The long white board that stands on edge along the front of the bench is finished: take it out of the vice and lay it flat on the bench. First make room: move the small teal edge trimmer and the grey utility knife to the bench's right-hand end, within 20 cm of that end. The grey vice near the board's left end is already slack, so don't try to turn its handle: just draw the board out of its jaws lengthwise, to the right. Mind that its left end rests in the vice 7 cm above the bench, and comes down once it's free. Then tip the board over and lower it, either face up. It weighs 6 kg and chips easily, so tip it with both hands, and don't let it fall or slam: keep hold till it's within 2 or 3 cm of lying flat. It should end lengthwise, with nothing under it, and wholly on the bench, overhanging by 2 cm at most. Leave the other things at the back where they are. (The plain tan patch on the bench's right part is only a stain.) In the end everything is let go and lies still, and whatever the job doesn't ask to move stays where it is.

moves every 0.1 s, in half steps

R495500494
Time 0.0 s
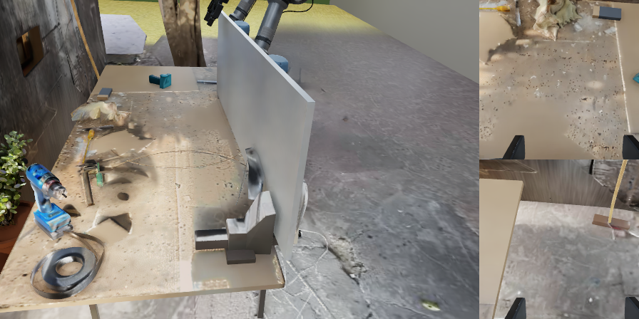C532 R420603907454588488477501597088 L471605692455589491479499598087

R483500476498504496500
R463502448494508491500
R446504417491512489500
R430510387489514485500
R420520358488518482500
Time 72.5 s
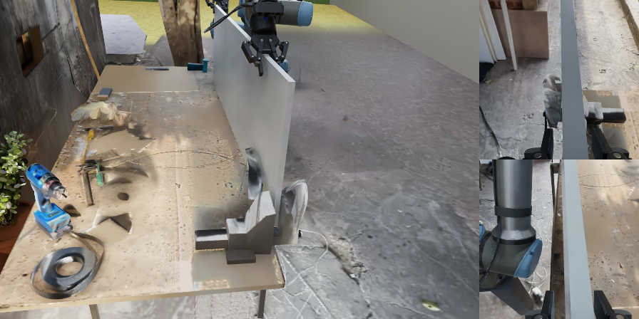C532 R482605768512572432401500483040 L527594508513567427401501483039

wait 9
L501490498
L501482498
L501478496499500502500
L499494497499500502461
L499500497499500502461
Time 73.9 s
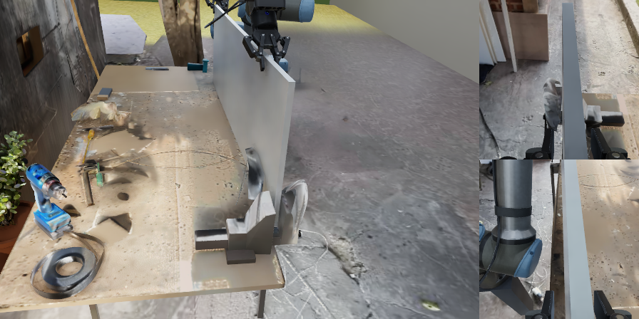C532 R482605768512572432401500483040 L528590508513567426402500483029

L499504497500500500463
L500500500500500500479
L500500500500500500482
L500500500500500500482
L500500500500500500482
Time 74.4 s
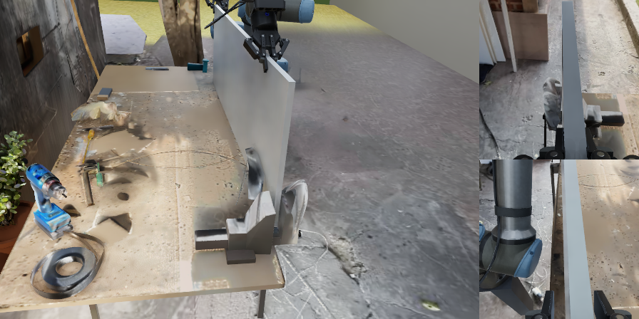C532 R482605768512572432401500483040 L528590508513567426402500483018

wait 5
L500498500
R497500501 L500496500
L499496502
R497500501 L499492502
R497500501497500501500 L498490503
R496500502 L498486503
R497502505 L497484505
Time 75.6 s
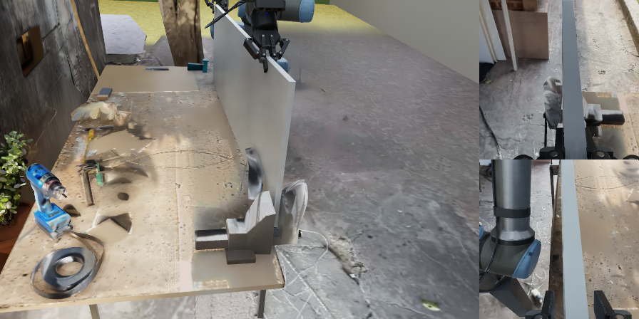C532 R481605768512571431401500483040 L528590508513567427402500483018

R498500506 L495482507
R497500508 L495480507
R495500507 L494480508
R497502508 L495478511496500499490
R498502506 L495476511
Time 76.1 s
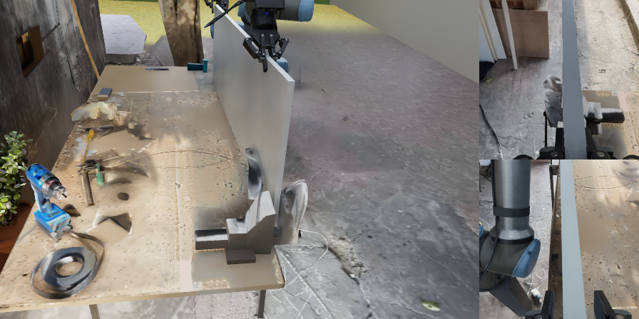C532 R480605769512571431401500483040 L528591509513568427402500482018

R500502507 L495474511
R500500500 L500500500500500500490
L500500500
L499500497
hold
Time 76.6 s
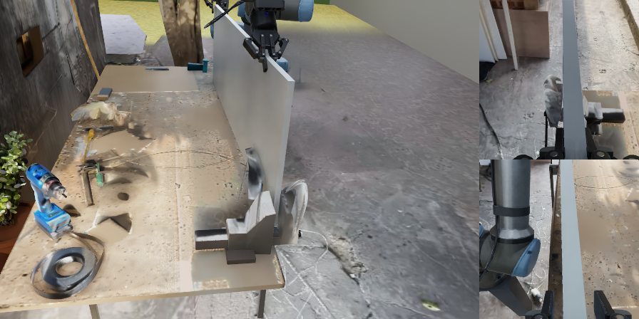C532 R480606770512571431401500483040 L528591509513568428402500482018

L499498497
L499500497
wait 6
L499498497
hold
R499500502 L499496497497500501490
L500494500
L500492500
R499500504 L499490502497500501490
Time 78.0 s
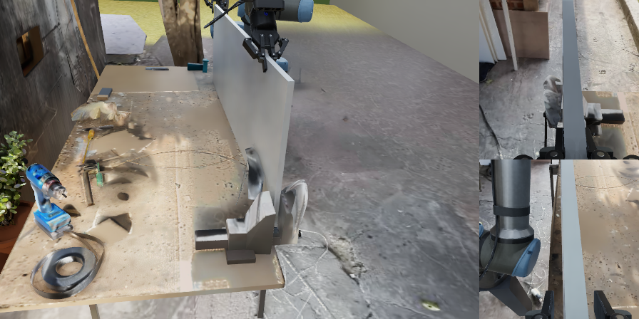C532 R480605770512571431401500483040 L527591509513567427402500482018

R499500504 L499488504
R498500506 L498484506496500499490
R498502506 L497484508
R498502506 L496482509
R500502507 L494480508
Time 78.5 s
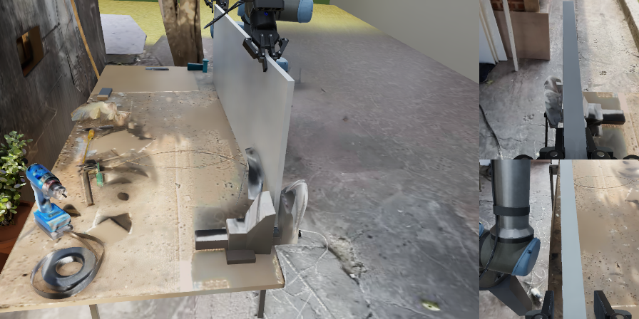C532 R480605771512571431401500483040 L528591510514567427402500482018

R498502506 L495478511
R498502506 L496478509494500501490
R498502506 L495476511
R501502506 L494476508
R500500500 L500500500500500500490
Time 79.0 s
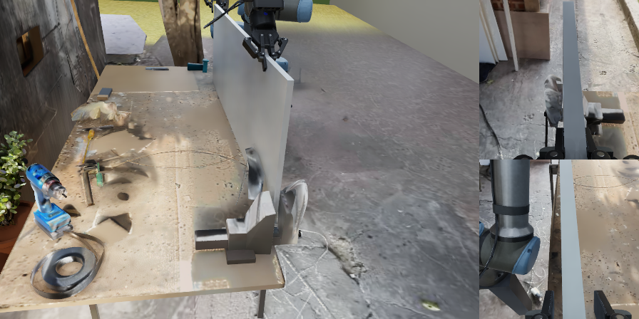C532 R480605772512571431401500483040 L527591511514567427402500482018

R500500500 L500500500
L500498500
L505498493
L504498491
L503498492
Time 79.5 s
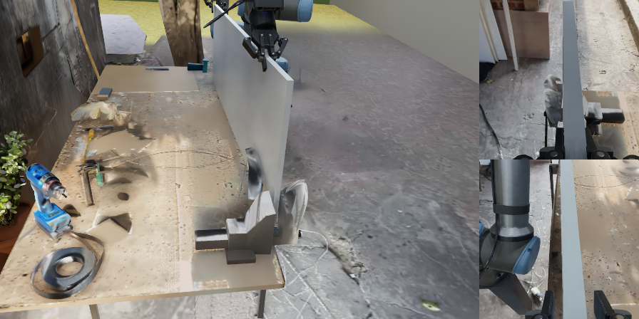C532 R480605772512571431401500483040 L527590510514567427402500482018

L503500499
L502496497
L503498495
L504498483
L505498489
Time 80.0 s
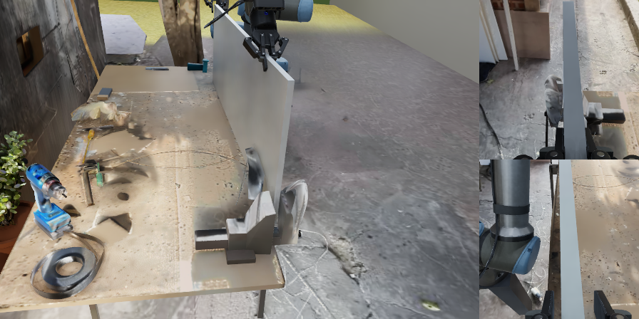C532 R480605772512571431401500483040 L528590510514567427402500482018

L506498477
L505496472
L504492481
L502490479
L502490479
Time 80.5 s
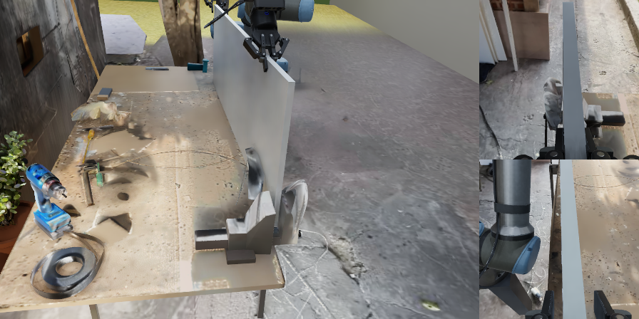C532 R480605772512571431401500483040 L528590508513567427402500482018

L503496499
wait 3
L503496499
L501494498
L501492498
L501488498
L500486500
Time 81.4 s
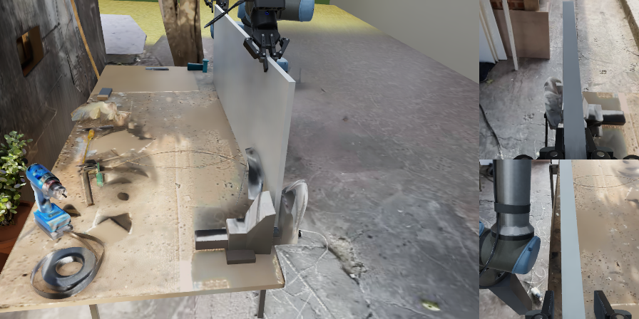C532 R480605772512571431401500483040 L528590508513568428402500482018

L500484500
L500480500
L499478502
L499476502496500499490
L499474502493500500490
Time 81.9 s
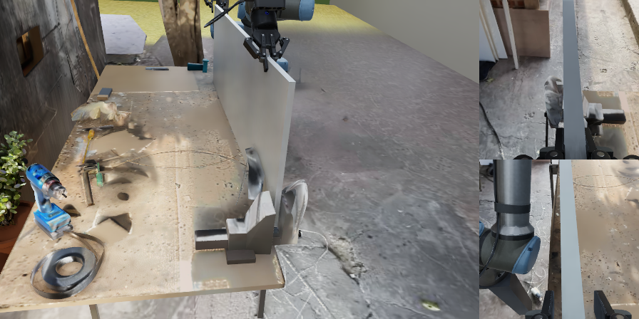C532 R480605772512571431401500483040 L528590508514568428402501482018

L499472502493500500490
L498470503493500500490
L498468506
L498468506
L499470504
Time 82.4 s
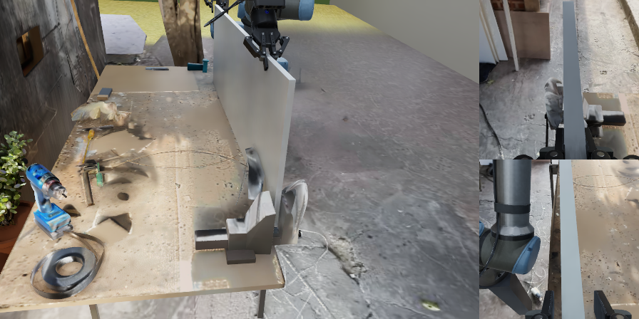C532 R480605772512571431401500483040 L528589508514567427402501482018

L498472503
L498472503
L498472503
L499474502
L499474502
L499474502
L499476502
L499476502
L499476502
L499476502
L499476504
L499476504
L499476504
L498478506
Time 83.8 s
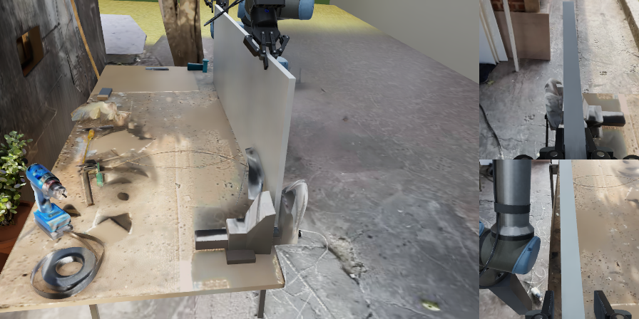C532 R480605772512571431401500483040 L528588508514567427402501482018

L498478506
L497478508
L498478506
L498478506
L497478505
